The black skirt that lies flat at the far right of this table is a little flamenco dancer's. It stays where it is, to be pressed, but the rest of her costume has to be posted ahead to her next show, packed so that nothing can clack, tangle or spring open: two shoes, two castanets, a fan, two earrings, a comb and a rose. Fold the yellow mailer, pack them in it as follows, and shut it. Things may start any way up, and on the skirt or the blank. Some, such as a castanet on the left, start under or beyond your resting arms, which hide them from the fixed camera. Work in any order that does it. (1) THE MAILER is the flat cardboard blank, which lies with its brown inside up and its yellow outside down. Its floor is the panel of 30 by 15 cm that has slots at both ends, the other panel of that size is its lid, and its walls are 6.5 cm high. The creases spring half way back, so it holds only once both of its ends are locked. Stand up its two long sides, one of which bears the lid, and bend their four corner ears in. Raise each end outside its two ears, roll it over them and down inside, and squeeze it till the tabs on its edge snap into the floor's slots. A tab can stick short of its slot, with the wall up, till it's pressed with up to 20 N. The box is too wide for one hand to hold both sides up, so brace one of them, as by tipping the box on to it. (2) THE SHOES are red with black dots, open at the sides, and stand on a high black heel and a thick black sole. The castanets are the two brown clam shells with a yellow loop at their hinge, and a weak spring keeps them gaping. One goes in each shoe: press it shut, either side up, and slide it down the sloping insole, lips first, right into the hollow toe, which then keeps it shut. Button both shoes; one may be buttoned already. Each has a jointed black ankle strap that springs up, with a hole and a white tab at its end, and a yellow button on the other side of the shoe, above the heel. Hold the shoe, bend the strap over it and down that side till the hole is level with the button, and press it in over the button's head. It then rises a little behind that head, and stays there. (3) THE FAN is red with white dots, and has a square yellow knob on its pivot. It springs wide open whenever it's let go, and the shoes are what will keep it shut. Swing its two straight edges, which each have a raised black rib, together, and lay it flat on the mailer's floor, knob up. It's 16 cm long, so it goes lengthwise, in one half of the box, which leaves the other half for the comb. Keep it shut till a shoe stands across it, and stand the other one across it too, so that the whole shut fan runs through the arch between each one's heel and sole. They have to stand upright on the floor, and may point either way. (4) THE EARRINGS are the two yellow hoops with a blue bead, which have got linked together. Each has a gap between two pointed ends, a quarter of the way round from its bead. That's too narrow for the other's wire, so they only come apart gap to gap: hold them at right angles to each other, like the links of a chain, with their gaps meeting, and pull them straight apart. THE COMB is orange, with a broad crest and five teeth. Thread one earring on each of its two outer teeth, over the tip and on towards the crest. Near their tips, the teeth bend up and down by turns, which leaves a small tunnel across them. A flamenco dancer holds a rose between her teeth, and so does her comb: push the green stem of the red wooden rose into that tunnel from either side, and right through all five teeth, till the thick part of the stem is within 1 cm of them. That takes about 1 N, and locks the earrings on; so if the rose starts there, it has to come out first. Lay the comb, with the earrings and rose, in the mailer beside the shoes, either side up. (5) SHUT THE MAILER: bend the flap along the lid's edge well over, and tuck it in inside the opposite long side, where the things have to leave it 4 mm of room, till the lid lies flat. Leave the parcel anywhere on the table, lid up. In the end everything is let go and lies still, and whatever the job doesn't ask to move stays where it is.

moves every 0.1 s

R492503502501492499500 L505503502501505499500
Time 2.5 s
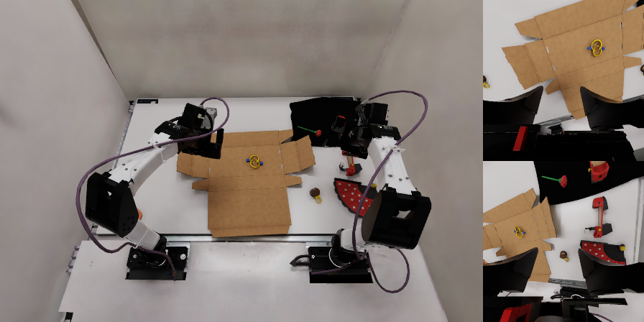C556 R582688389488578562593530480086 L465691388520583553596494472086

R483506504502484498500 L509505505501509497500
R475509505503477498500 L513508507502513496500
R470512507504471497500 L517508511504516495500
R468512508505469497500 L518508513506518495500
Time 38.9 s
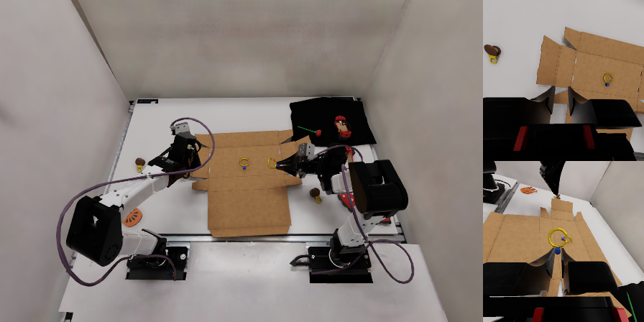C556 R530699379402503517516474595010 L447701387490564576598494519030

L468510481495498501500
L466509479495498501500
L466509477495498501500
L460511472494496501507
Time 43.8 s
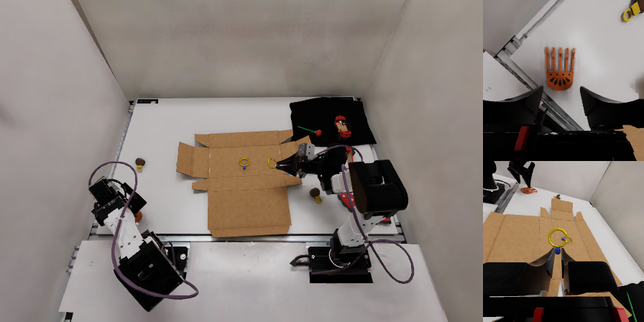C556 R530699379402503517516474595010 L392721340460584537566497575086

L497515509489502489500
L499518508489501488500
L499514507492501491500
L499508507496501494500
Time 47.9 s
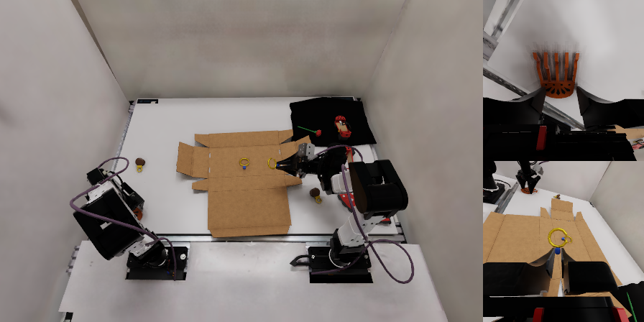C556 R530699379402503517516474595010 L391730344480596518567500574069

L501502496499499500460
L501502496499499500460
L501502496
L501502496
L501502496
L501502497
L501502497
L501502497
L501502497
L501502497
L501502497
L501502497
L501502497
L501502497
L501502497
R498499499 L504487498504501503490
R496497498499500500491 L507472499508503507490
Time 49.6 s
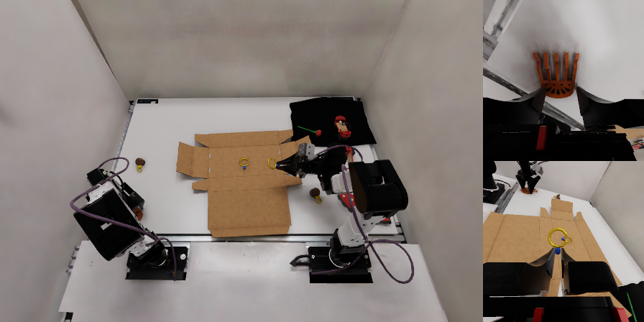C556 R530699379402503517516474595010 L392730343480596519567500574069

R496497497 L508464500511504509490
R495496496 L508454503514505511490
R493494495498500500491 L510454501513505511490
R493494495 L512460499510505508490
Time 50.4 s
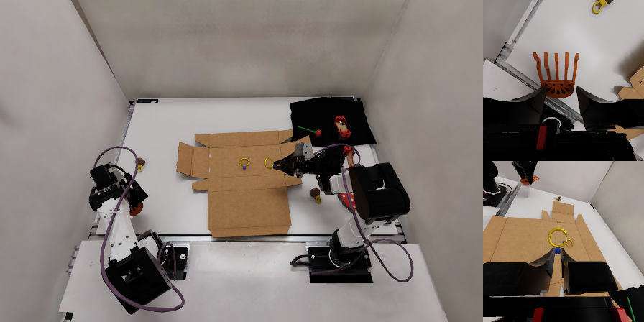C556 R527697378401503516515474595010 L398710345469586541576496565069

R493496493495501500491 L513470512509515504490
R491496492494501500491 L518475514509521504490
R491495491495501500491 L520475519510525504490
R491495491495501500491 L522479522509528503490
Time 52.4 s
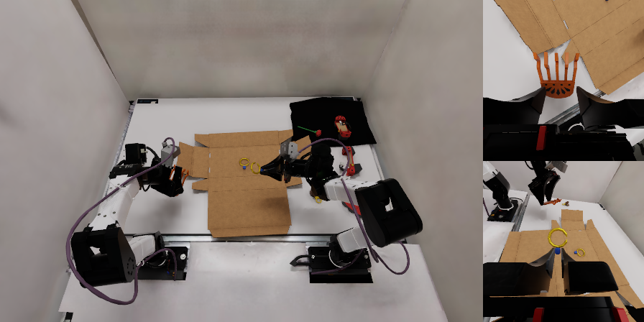C556 R514691369401506514513485598010 L436707364543579544583485446069

R491489496497501500491 L539476523517531492490
R491490495497500500491 L540476521517531491490
R491490495497500500491 L541475520517531491490
R491490495 L542474519518531490490
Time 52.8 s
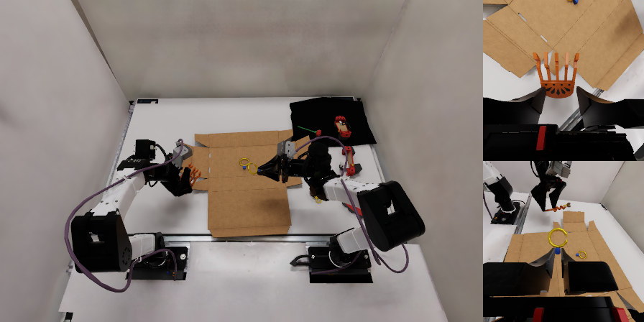C556 R512689368401506513512487598010 L445708366557574536567484428069

R491490495497501501491 L543474517518531489490
R491489495497501501491 L544475515518530488490
R491488495497501501491 L544475514517530487490
R491488495 L545474514517529486490
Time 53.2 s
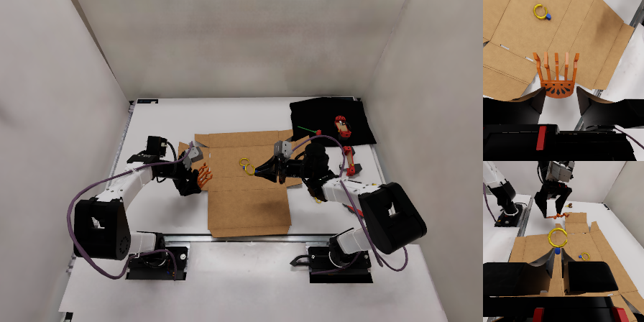C556 R509688366401507513512490599010 L455707367570567524545485412069

R490487495498501501491 L545474514517529485490
R491489495497501500491 L545474513517528484490
R491490496497501500491 L546474511517528483490
R491490496497501500491 L545474511517527482490
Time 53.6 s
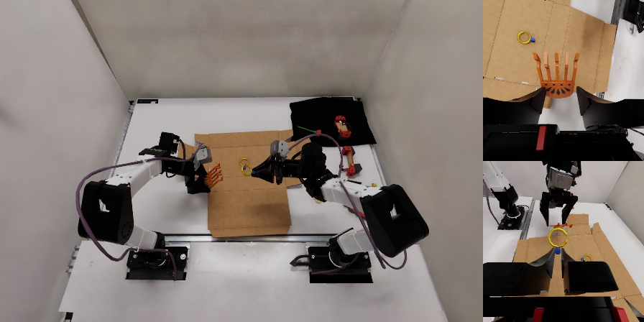C556 R506686365401507512511492599010 L468707368581558508518489402069

R491492496497501500491 L545473510516526481490
R493493497 L534473510514519484490
R489495496498498500491 L521477511512512490490
R485497495498496500491 L509480512511506494490
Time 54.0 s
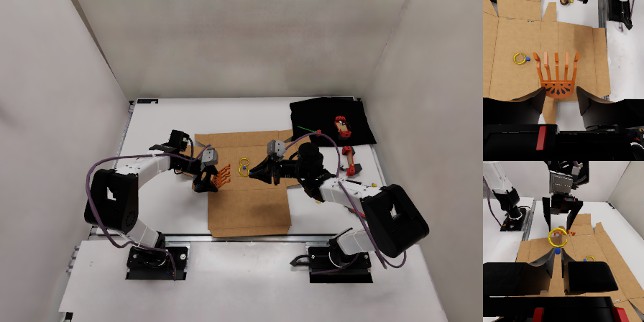C556 R504686364401508511511495599010 L475707369586551498502493400069

R485497496498495500491 L506482512509504496490
R486503496497495500491 L506482511508503496490
R488504497497496500491 L506482511507503496490
R488504496497495500491 L505483511507502496490
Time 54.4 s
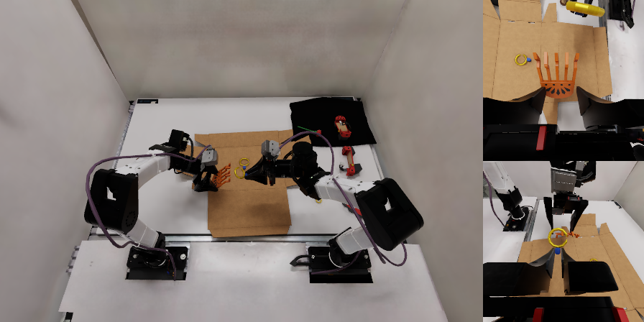C556 R500689363401510507507498600010 L475707369586551499501496400069

R488500497499495501491 L505483511507502496490
R489497497500495501491 L505483510507502496490
R489496496501495502491 L505483509506502496490
R488497495501494502491 L505483509506502496490
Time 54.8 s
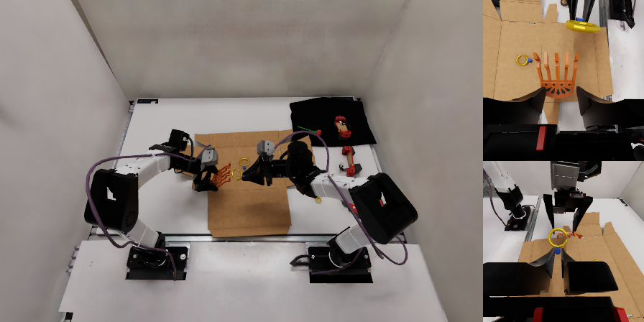C556 R498690363401511504504500600010 L475707370586551499501496400069

R491496495501495502491 L505483509506502496490
R493494496501496502491 L505483509506502496490
R495491496502497502491 L505483509506502496490
R496491496502497502491 L505483509506502496490
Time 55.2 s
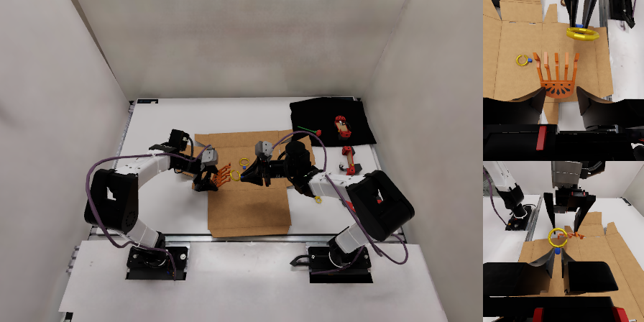C556 R497691363401512503503501600010 L475707370586551499501496400069

R496491496502497502491 L505483509506502496490
R496492496502497502491 L505485508505502496490
R496492496502497502491 L504488505504502497490
R496492496501497502491 L503492501502502497490
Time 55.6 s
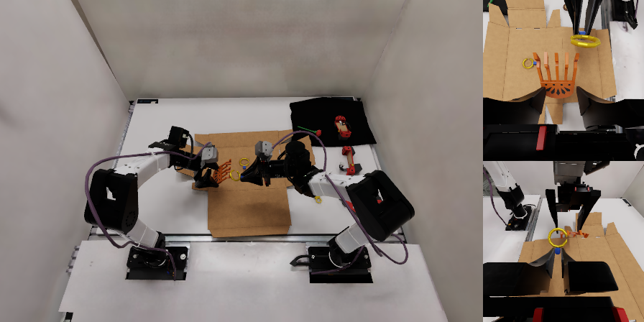C556 R497691363401512503503501600010 L476704372586550501500501400069

R496492496501497502491 L503494499501502498490
R496492496502497502491 L503494499501502498490
R497493496501497502491 L503495498
R497493496501498502491 L502495498
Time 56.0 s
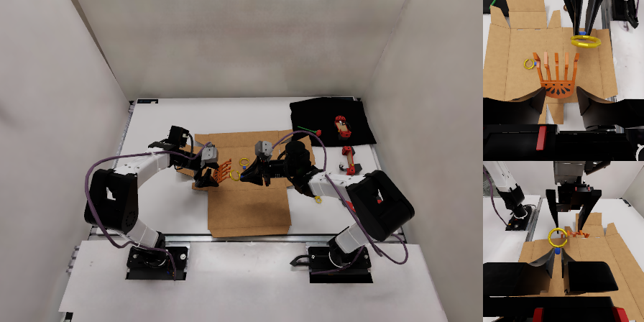C556 R497691363401511502503501600010 L476704373587550501500502400069

R497493496501498502491 L502496498
R497493496501498502491 L502496498
R497493497502498502491 L502496497
R497493496502498502491 L502496497
R497493497502498502491 L502496497
R497494497501498502491 L502496497
R497494497 L502496497
R497494497 L502496498
R498494497 L501496498
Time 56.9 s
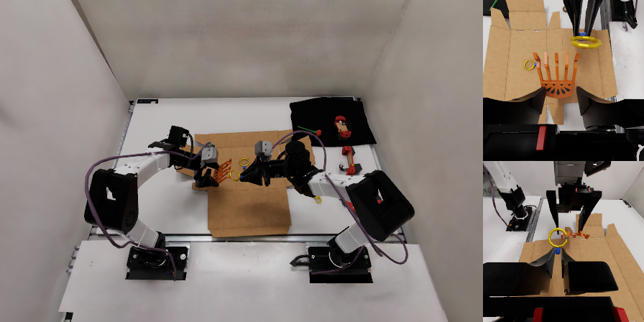C556 R496691362401511502502501600010 L476703373587549500499502400069

R498495497 L501497498
R498495497 L501498498
R498495498 L500499498
R498495498 L500499498
R498495497 L500499498
R498495498 L500499498
R498495498 L500499498
R498495498 L500499498
R498495498
R498495498
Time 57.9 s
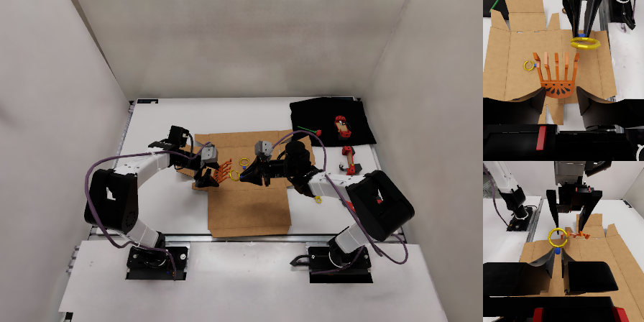C556 R496691362401511502502501600010 L477703372587549500499502400069

R498495498
R498496498
R499497499
R499498500
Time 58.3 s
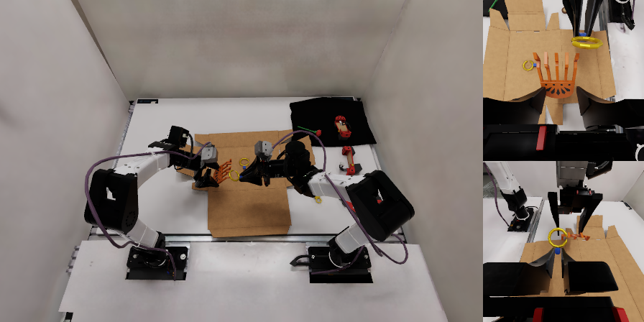C556 R496690362400510501501500600010 L477703372587549500499501400069

R499498500
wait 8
R499503500
R498505500499499499491
R497508500498499498491
R497511500497499498491
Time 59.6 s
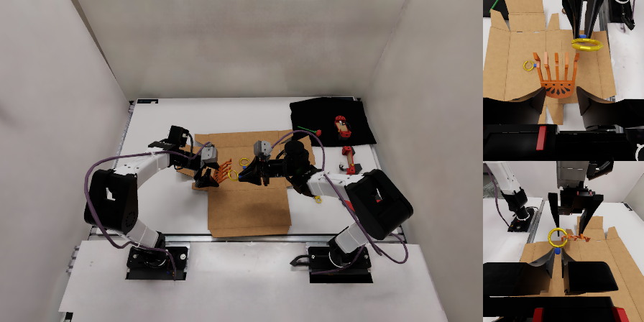C556 R495690362400510500500500600010 L477703372587549500499502400069

R497512499497499497491
R496513499497499497491
R496511499497499498491
R495511500497499498491
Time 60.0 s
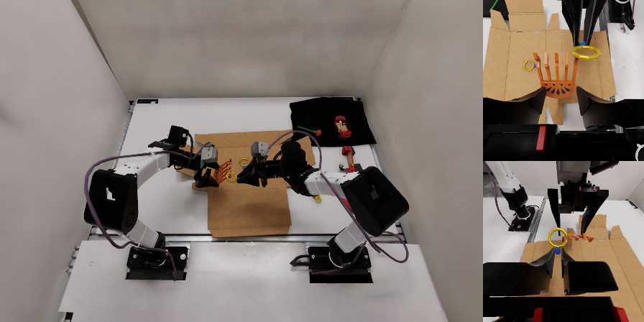C556 R493692361401511498498502600010 L477703372587549500499502400069

R493514501497498497491
R490514501497498497491
R489514501497498497491
R494512500497498497491
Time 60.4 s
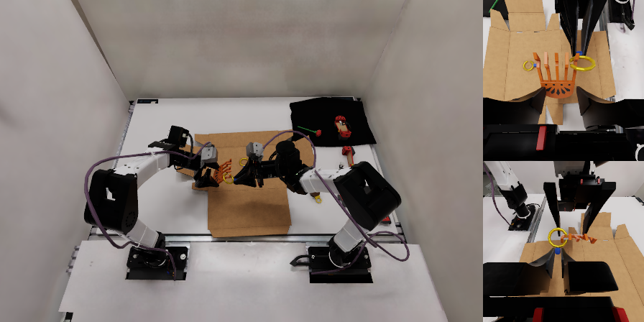C556 R491695362401513496496505600010 L477703372587549500499501400069

R495512499497499498491
R495510499498499498491
R495512499497498498491
R494511500498498498491
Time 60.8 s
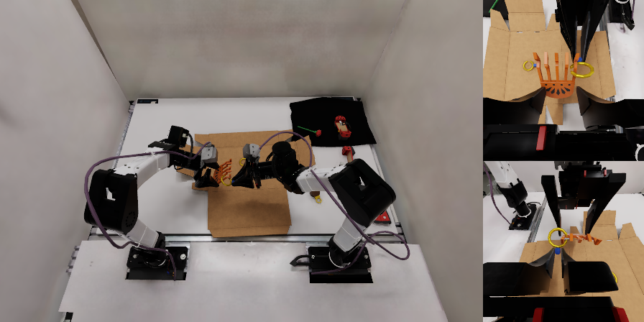C556 R489697361401514494495507600010 L477703372587549500499501400069

R494510501498499498491
R495509500
R498507499
R500506500
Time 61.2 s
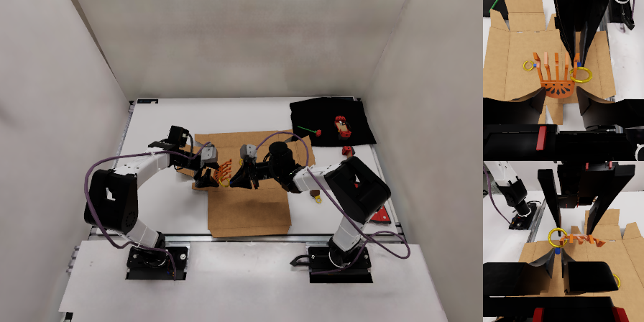C556 R487699362401515492493508599010 L477703372587549500499501400069

R501504501
R501503501
R501504501
R501504501
R501504501
R501504501
R501503501
R501503501
R501503501
R501503501
R501503501
R501503501499500499514
R501503501
R501502501
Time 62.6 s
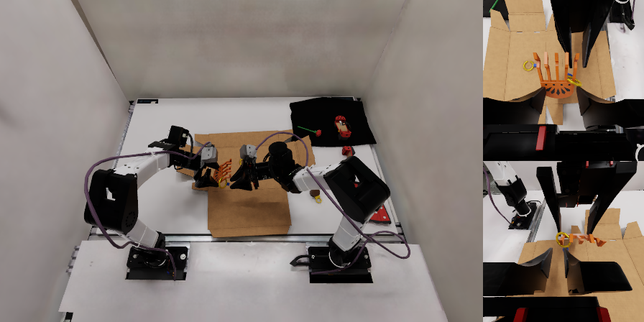C556 R487700362401515492493509599022 L477703372587549500499502400069

R501502501500500499491
R501501501500500499490
R501502501500500499492
R501502501
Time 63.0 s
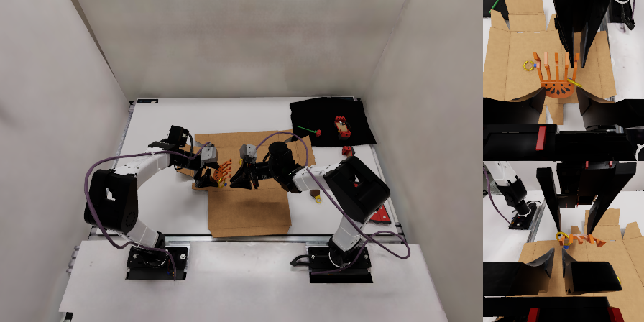C556 R487700362401515492493508599013 L477703372587549500499502400069

R501502500
R501502500
R501502500499500499513
R501502500499500499513
R501502500499500499510
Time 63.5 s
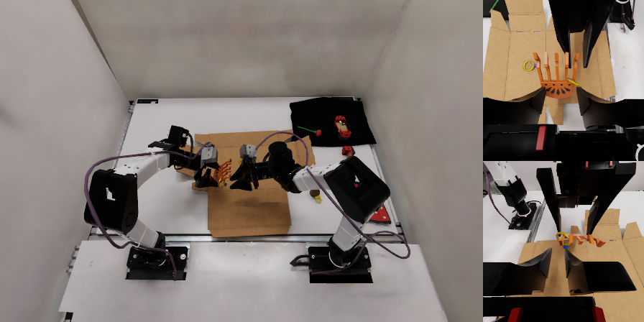C556 R487700362401515492493508599025 L477703372587549500499502400069

R501503500
R501502500
R501502500
R516503502499504499500
R531504503498508498500
R532505502498508498500
R531503505496511497500
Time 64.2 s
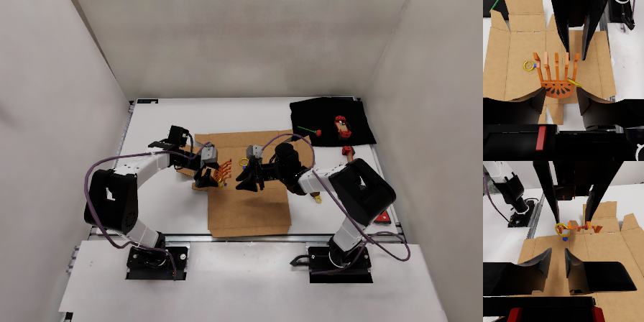C556 R493701362401516497499510599026 L477703372587549500499502400069

R524502508495513496500
R520508509490518493500
R518511512486522490500
R514513514484525489500
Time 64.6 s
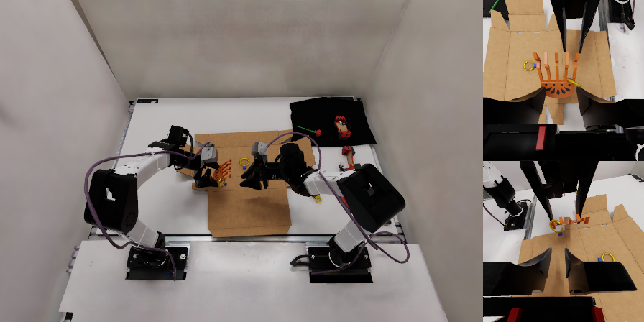C556 R497700365402520509512515598026 L477703372587549500499502400069

R512515515483526488500
R511515516483526488500 L494500500500498500490
R509513517484525489500 L488500500500495500490
R508508519485526490500 L483500500500493500490
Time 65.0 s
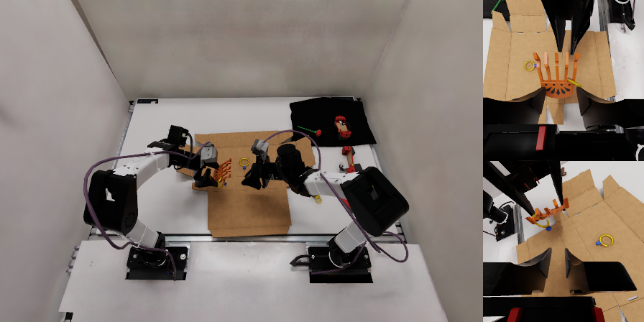C556 R499705369409533526536527589026 L476701373588548501500503400069

R508506520487526490500 L479502499499492500490
R508506518488526490500 L477507496497492500490
R509506518489526489500 L477511494496492500490
R510507518489526489500 L483512493495494500490
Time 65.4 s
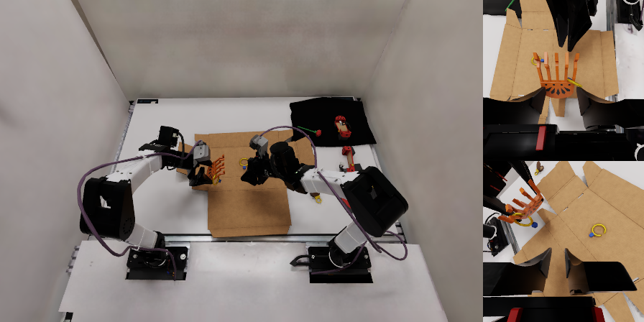C556 R499706374420545540556532576026 L470700374587548509508505400069

R511508519490526489500 L490510492496496500490
R511511519490526488500 L495509492496498500490
R512516517490527487500 L497509492496499500490
R513518516491527486500 L497509493496499500490
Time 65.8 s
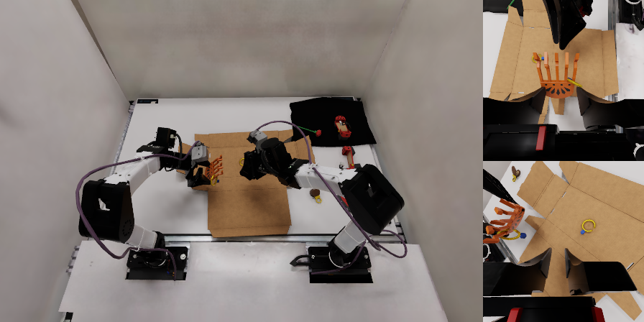C556 R499706378432553551571532562026 L469700374587548511509506401069

R514518516492527486500 L497509493496499500490
R515516516494526486505 L497509493496499500490
R515514517496526486505 L497509493496499500490
R515513515497526485500 L497509493496499500490
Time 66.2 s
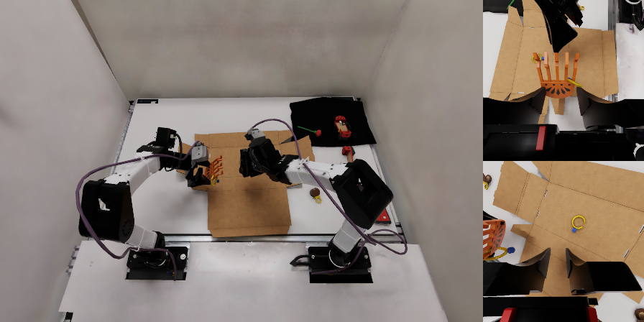C556 R500710383452564561587526541030 L469700374587548510509506401069

R515512515498526485500 L497509493496499500490
R516512514500526484500 L497508494496499500490
R517512513501525484500 L497505497
R518514514502524484500 L498502499
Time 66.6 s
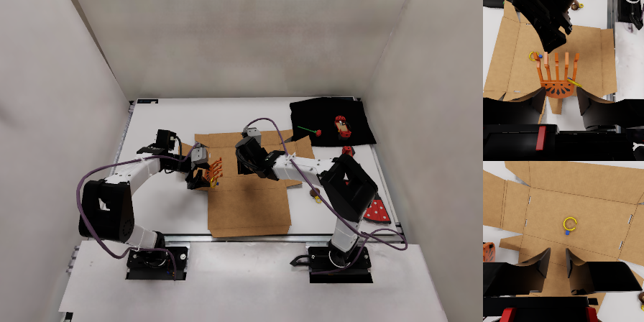C556 R499713387473569567596516523030 L469702372587548510509503400069

R518514515503524484500 L499501499
R516515518502519487500 L499501498
R514515517501514491500 L499501498
R513514515501510494500 L499501499
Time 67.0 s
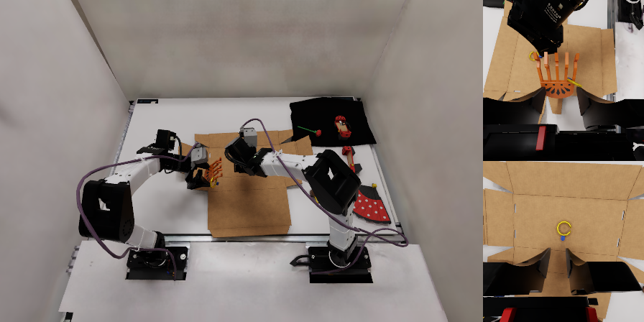C556 R499717391487570570599508511030 L468702372587548510509503401069

R512511514500507496500
R510508513501506497500 L499501498
R509505514501506497500 L499501498
R509505514501505498500 L499501498
